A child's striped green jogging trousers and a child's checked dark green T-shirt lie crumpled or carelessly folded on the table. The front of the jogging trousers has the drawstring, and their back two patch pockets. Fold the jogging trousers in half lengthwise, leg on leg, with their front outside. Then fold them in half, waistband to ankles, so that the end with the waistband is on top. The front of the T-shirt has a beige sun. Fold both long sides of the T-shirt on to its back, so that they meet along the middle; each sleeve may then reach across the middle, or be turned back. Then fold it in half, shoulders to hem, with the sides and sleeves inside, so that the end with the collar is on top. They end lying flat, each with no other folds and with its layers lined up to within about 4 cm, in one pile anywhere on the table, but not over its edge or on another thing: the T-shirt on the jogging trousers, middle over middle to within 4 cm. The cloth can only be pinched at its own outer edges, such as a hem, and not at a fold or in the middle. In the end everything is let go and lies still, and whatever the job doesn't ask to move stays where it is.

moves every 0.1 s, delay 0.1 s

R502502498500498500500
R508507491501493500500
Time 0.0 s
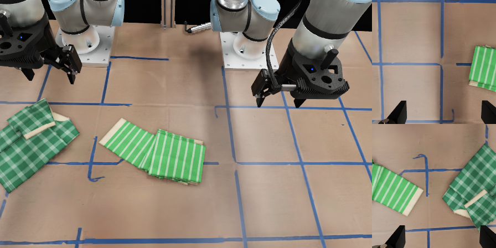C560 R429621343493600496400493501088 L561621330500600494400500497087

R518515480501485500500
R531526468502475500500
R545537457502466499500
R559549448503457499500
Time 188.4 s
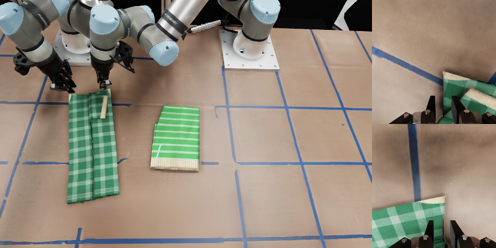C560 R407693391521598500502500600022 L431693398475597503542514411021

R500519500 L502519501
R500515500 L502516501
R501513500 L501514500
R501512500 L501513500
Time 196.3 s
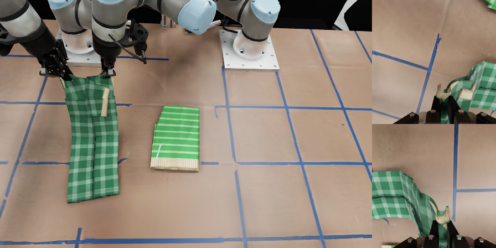C560 R423648369521598499502500600012 L448649374475597505528512405011

R508480491 L506477489
R508480491 L507477489
R508480491 L507477489499503500490
R508479491 L507476489499503500490
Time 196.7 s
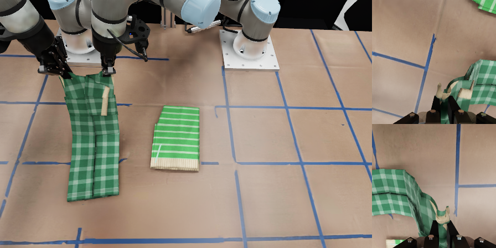C560 R424643367521598499502500600012 L450644371476597505525511404011

R508479491 L507476488499503500490
R508478491 L507476488498503500490
R509478490 L507476488498503500490
R508479491 L507477489498503500490
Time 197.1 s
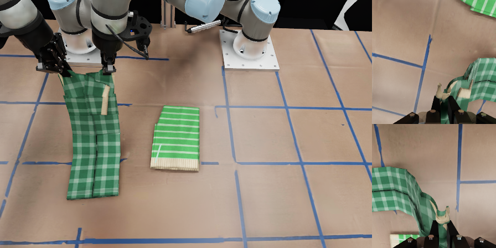C560 R426638365521598499502500600012 L452639368476597505523510403011

R508480491 L507477489499503500490
R508480491 L507477489499503500490
R508479491 L507476489499503500490
R509479491 L507476489499503501490
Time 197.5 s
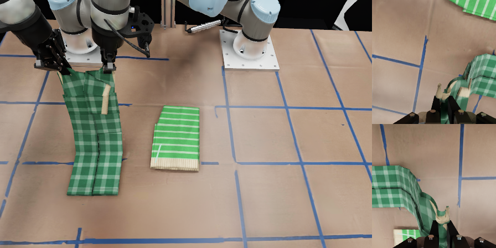C560 R428634363521598499502500600012 L453635366476597505521510403011

R509478490 L508475489498503501490
R509478490 L508475489498503501490
R508480491 L507477489
R508480491 L507477489499502500490
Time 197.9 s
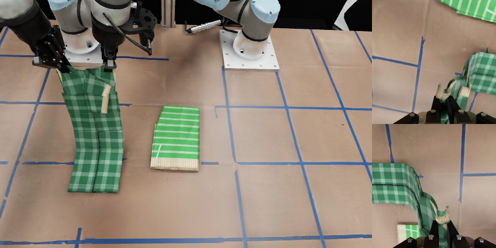C560 R430629360521598499502500600012 L455630363476597504519509402011

R508480491 L507477489499502500490
R508479491 L507476489499503500490
R508479491 L507477489499503500490
R508478491500499500490 L507477489499503500490
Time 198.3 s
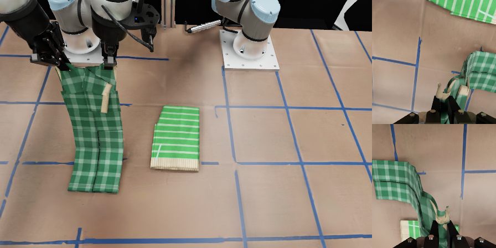C560 R432623358521598499502500600012 L457624360476597504516508402011

R508478491 L507477488499503500490
R508479491 L507479489499503500490
R508480491 L507479489499503500490
R508480491 L507479489498503500490
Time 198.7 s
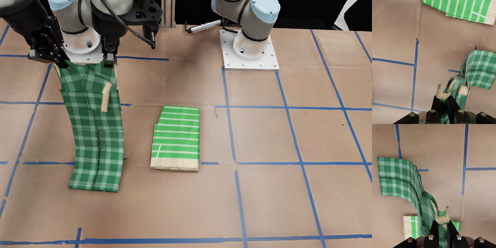C560 R433618355521598500501500600012 L459619358476597504514507401011

R508479491 L507478489498503500490
R508479491 L507477489498503500490
R508478491 L507477488499503499490
R508478491 L507477488
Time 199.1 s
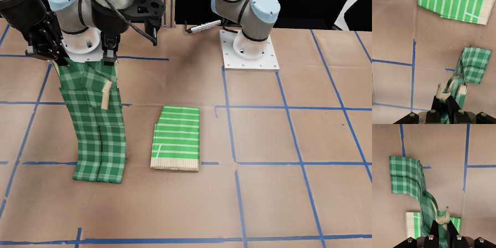C560 R435614353521598500501500600012 L460614355476597503511506401011

R508480491 L507479489499503499490
R508480491 L507479489
R508480491 L507479489499503500490
R508479491 L508478489499503500490
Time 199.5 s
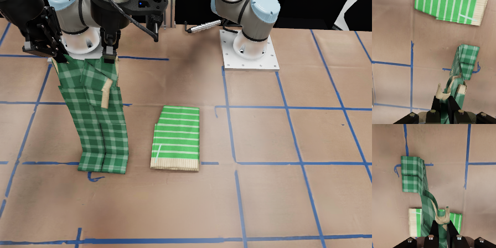C560 R437609351521598500501500600012 L462610352477597503509505401011

R508479491 L508478489499503500490
R508478491 L508477489499503500490
R509478491 L507477489499503500490
R508480492 L507479489
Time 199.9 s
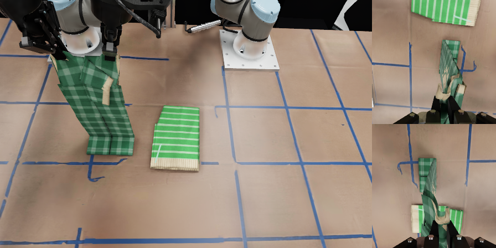C560 R438604349521598500501500600012 L463605350477597503507505400011

R508480491 L507479489499502500490
R508480491 L507479489498502500490
R508479491 L507478489498503500490
R508479491 L507478489498503500490
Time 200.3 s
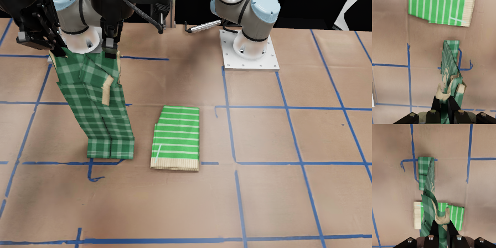C560 R440599346521598500501500600012 L465600347478597503505504400011

R508479491 L508477489499503500490
R508478491 L508477489
R508480491 L507479490499502499490
R508480491 L507479490
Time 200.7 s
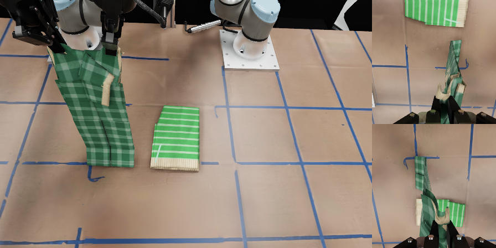C560 R442595344521598500501500600012 L467596345478597502503503400011

R509480491 L508479490499502499490
R509480491 L508479489
R509479491 L509478489
R509479491 L509478489499502500490
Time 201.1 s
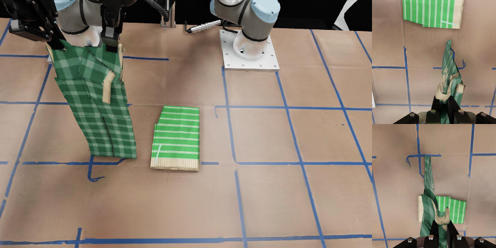C560 R444590342521598500501500600012 L469590342479598502501502400011

R509479490 L509478489
R508481492 L508480490
R511483492 L510482491499501500490
R513484492 L512483491
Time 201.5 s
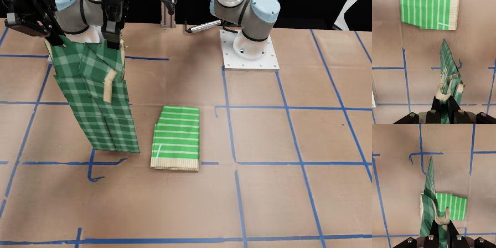C560 R446585340521598500501500600012 L471586339479598502500502400011

R515485491 L515484491
R517485491 L517484490499501500490
R518485491 L518484490
R518486491 L517485491
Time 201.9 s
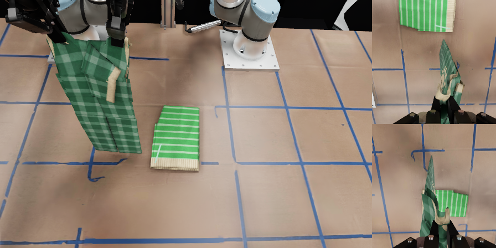C560 R449582337521598500501500600012 L474583337479598501500501400011

R519489492 L519488492
R520492493 L520490492
R522494493 L522493493
R523495494 L523494493
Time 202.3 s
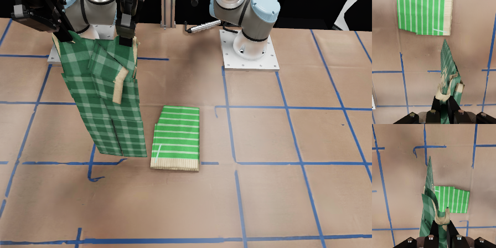C560 R454579335521598500501500600012 L479580334479598501499501400011

R524496494 L524493494
R524496494 L524494495
R523496495 L522494496499500500490
R523497495 L523495496
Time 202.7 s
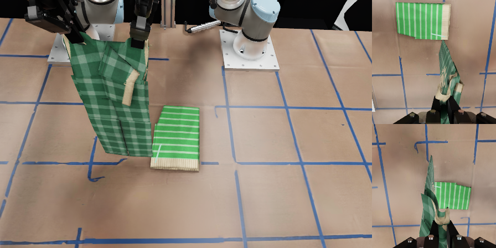C560 R460578333521598500501500600012 L484579333479598501499501400011

R523498495 L523495496
R524498495 L524496495
R524498495 L524496495
R524498495 L524496495
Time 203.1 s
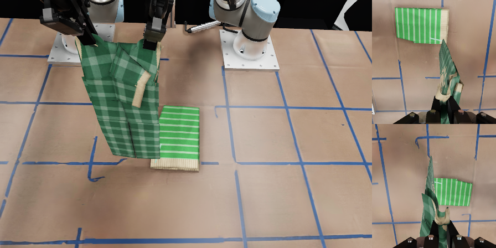C560 R465577332521598500501500600012 L490578331479598501499501400011

R524499495 L524497495
R525499495 L524497495
R520499496 L519497497
R520499496 L519497497
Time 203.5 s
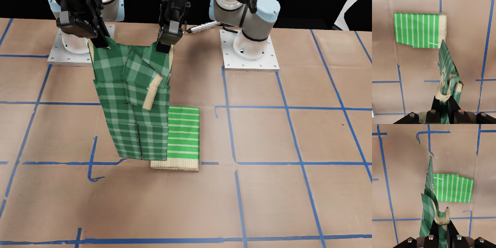C560 R470577331521598500501500600012 L495578330479598500499500400011

R520499496 L520497497
R521499496 L521497497
R523499496 L523497496
R524498495 L524496496
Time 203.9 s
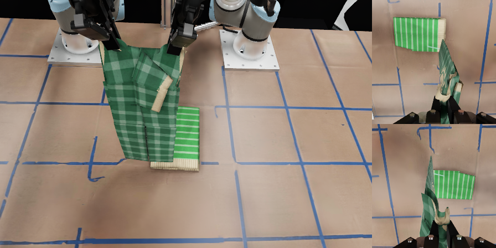C560 R475577329521598500501500600012 L499578329479598500499500400011

R524498495 L524496496
R523498495 L523496496
R519499496 L519497497
R518499497 L518497497
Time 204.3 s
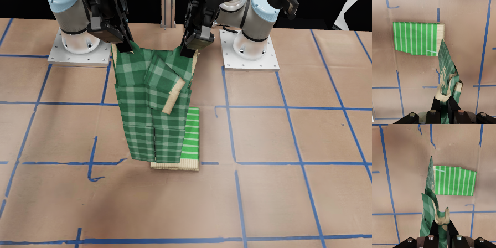C560 R480577328521598500501500600012 L505578328479598500499500400011

R517499497 L516497498
R516499497 L516497498
R515499497 L515497498
R514499498 L514497498
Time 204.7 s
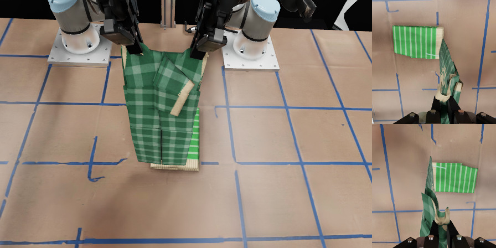C560 R485576327521598500501500600012 L510577326479598500499500400011

R513499498 L512497499
R512499498 L511498499
R511500498 L510498499
R509500499 L509498499
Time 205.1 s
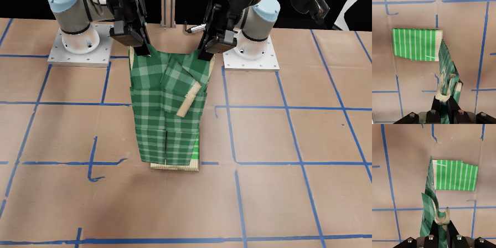C560 R488576326521598500501500600012 L513577326479598500499500400011

R508500499 L508497500
R508500499 L507497500
R507499499 L507497500
R506499500 L506497500
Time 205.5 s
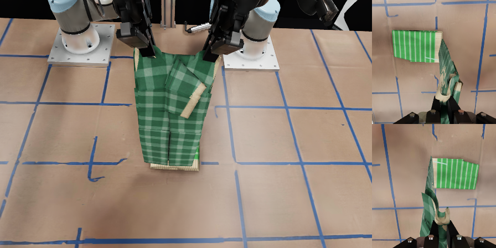C560 R490576326521598500501500600012 L514577325479598500499500400011

R505499500 L505498500
R505499500 L505498501
R505500500 L504498501
R505500500 L504498501
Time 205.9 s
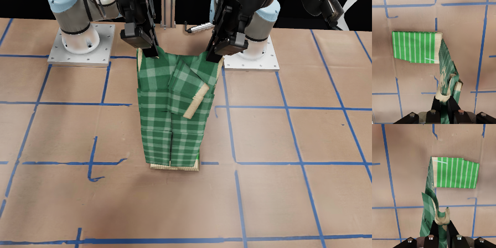C560 R491576326521598500501500600012 L516577325479598500499500400011

R505500500 L504497500
R504500500 L504497500
R504500500 L504497500
R504499500 L504497500
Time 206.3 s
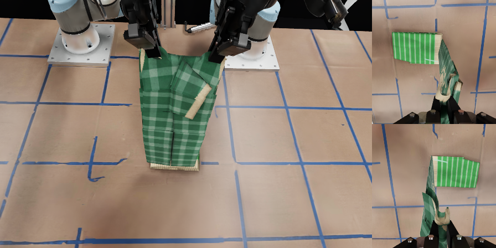C560 R492576325521598500501500600012 L517577325479598501499500400011

R504499500 L504497500
R505499500 L504497500
R505500500 L504497501
R504500500 L503497501
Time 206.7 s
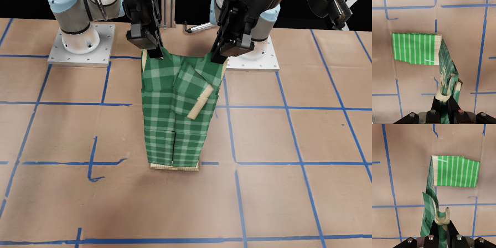C560 R493576325521598500501500600012 L518577324479598501499500400011

R503500500 L502497501
L501497501
L501498501
L500498501
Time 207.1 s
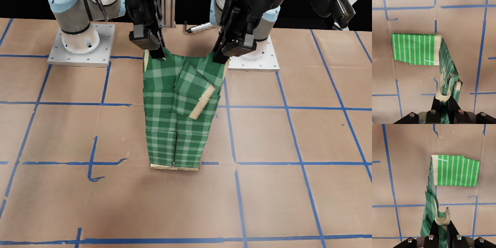C560 R493576325521598500501500600012 L518577324479598500499500400011

L500498501
L500498501
hold
hold
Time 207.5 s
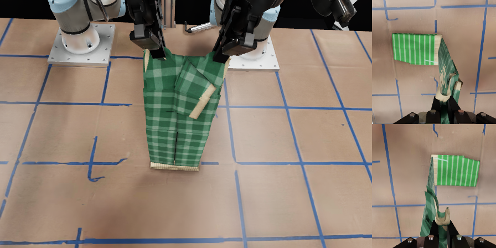C560 R494576325521598500501500600012 L518577325479598500499500400011

hold
R500505501 L500505502
R500510503 L500510503
R500515506 L500516506
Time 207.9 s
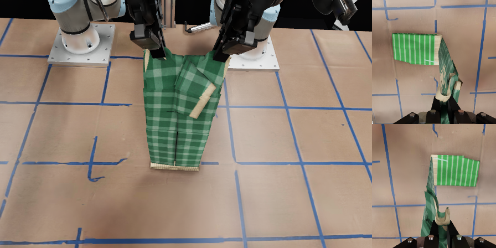C560 R494577325521598500501500600012 L518577325479598500499500400011

R500517510 L500519509500499500490
R499518512 L500521511
R499519513500501500490 L499521513
R499519514 L499522513500498500490
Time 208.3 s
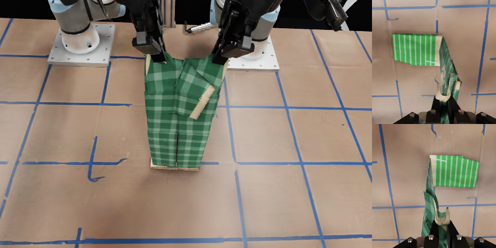C560 R494581327521598500501500600012 L519580327479598500500500400011

R500518515 L499521515
R500517517500502500490 L499520516
R500517518 L499519517
R500516519 L499519518
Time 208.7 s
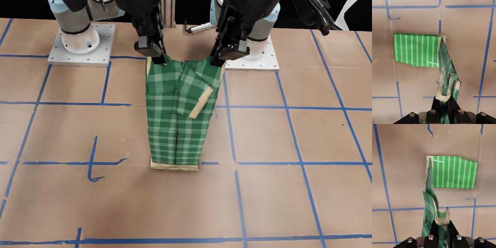C560 R494586331521598500502499600012 L519586331479598499501500400011

R500516519 L499519519
R500516519 L499519519500499499490
R500516519 L499518519
R500516519 L500518519
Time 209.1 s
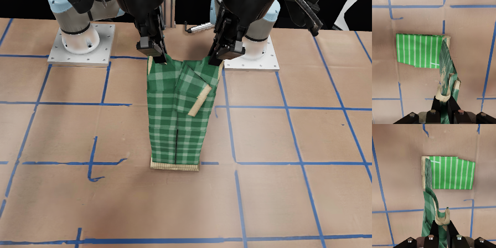C560 R494589335520598500503499600012 L518589334479598499502500400011

R500515519499501500490 L500518519
R500515519 L500517519
R500515519 L500517519501499500490
R500515520 L500517519
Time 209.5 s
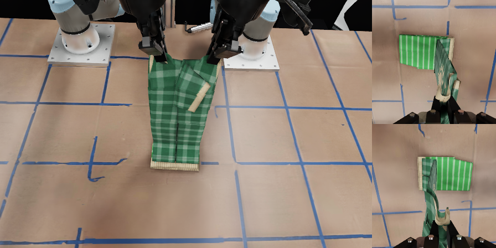C560 R494593339520598500504500600012 L518593339479598499502500400011

R500515520 L499517520
R500515520500501500490 L499518520
R500512516 L499514516
R499513515 L499515515
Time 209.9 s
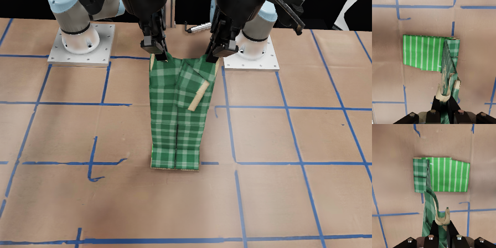C560 R494597344520598499504500600012 L519597344479598500503500400011

R499513515 L499516515
R499515516 L499517516
R500516517 L499519517
R500517517 L499519517
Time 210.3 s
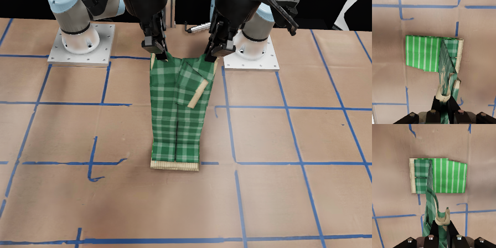C560 R494600347520598499505500600012 L519600347479598500503500400011

R500517517 L499520517
R500517517 L499520517500499500490
R500514514 L499516514
R500514513 L499517513
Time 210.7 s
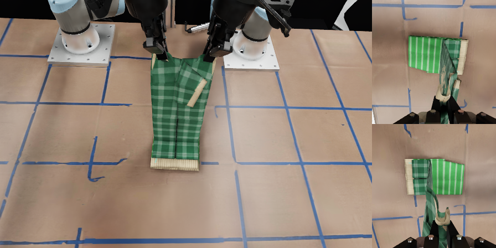C560 R494604351520598499505500600012 L519604351479598500503500400011

R500515513 L500517513
R500517514 L500519514
R500518514 L500520514
R500519515 L499521515
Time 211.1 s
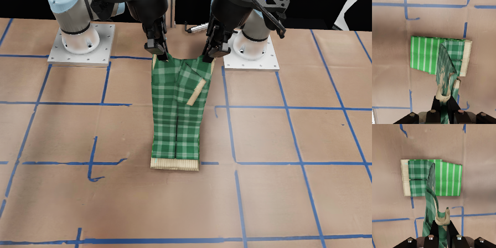C560 R494608355520598499505500600012 L519608354479598499504500400011

R500519515 L499522515
R500520515 L499522515
R500516512 L499518512
R500516512 L500518512
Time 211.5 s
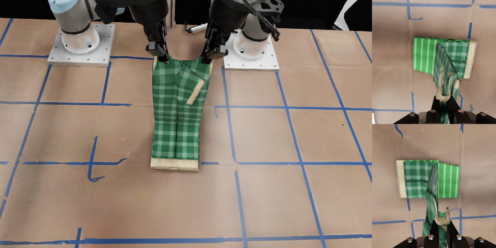C560 R494613358520598499505500600012 L519613358479598499504500400011

R499516512 L500518513
R499518513 L500520513
R500519514 L499521514
R500519515 L499522515
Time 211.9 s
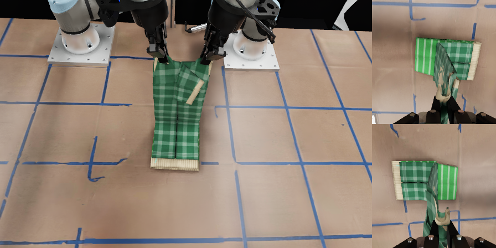C560 R494617361520598499505500600012 L519617361479598499504500400011

R500520515 L499522515
R500520515 L500522515
R500516512 L500518512
R500516512 L500519512
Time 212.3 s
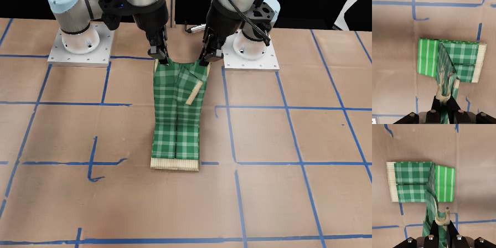C560 R494621364520598499505500600012 L519621364479598499504500400011

R500517512 L500519513500501500490
R500518513 L500520514
R500519514 L499521514
R500519514 L499522515
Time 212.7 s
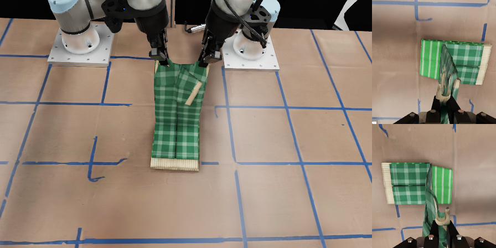C560 R494626368520598499505500600012 L519626367479598499504500400011

R500520515 L499522515
R499519514 L499521514
R499516512 L499518512
R499515511 L500517512
